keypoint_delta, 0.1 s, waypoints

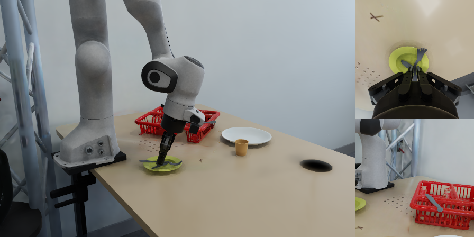R -53 441 1011, -31 95 2, -10 -1 -99, 11. Camera 480, 0 29 96, 100 0 0

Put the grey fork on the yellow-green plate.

R499499501503499512500499492
